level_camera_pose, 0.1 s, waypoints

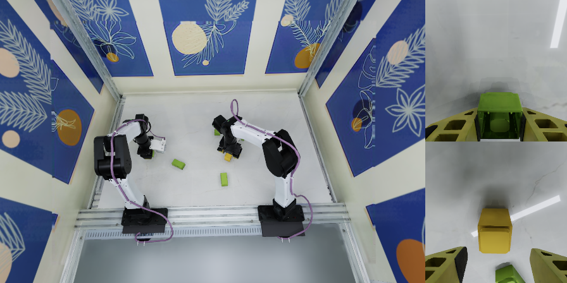R 73 907 455, 2 100 -3, 90 -3 -44, 54. L -340 936 477, -1 100 -3, 1 -3 -100, 31. Camera 965, -1 86 51, 100 1 0
R518727364502600497590497456054 L415734369499600497501497400031

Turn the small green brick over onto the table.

R518730365500600498589499455054 L415735370500600500501500400000
